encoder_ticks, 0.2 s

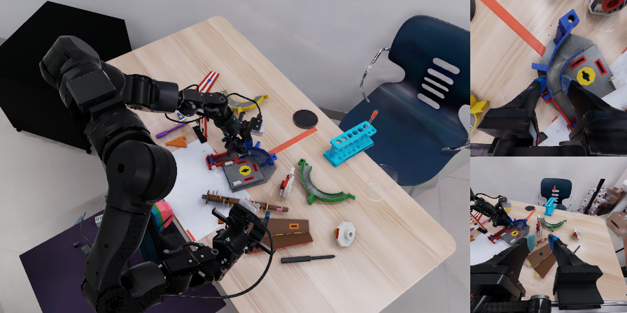R joints -48 30 18 107 23 22 14, 226 -227 204, 92 30 -26, 31 -95 1, 21. L joints -37 -7 47 38 -22 -23 33, 373 25 36, 33 -38 -87, -76 -65 0, 26. Camera -98 -572 1094, 33 47 -82, 83 -56 1
1498,2387,2250,3265,2311,2301,2207,21,1622,1968,2586,2480,1800,1788,2422,26

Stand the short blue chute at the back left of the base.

1498,2387,2250,3265,2311,2301,2207,22,1622,1968,2587,2480,1800,1789,2421,38
